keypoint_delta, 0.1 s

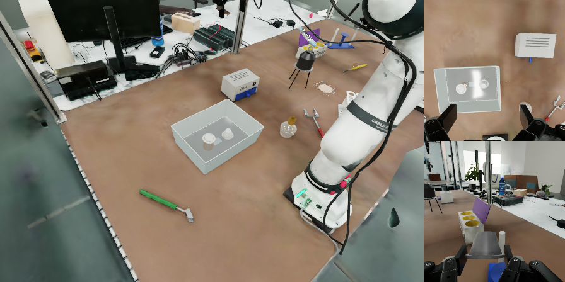R 1102 613 1692, -97 18 -16, -17 -1 99, 56. L 90 302 840, 6 100 0, 80 -5 60, 89. Camera 788, 5 76 65, 100 -7 0

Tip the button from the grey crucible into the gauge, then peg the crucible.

R532516512482454565504455488
